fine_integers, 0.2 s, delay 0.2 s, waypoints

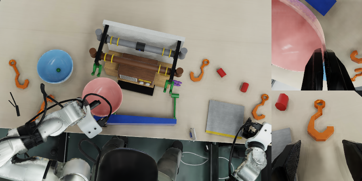R 255 -417 29, 82 -27 -51, -32 -95 -1, 57. L 214 177 132, 29 3 -96, -63 75 -17, 4. Camera 77 -5 940, 26 3 -97, 13 -99 0
25533,-41691,2908,25661,-4297,14648,5681,21438,17747,13183,-10069,26727,-1139,422

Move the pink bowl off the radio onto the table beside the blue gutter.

25619,-41773,2875,25637,-4321,14693,5566,25271,23363,8321,-9706,26757,-1032,0
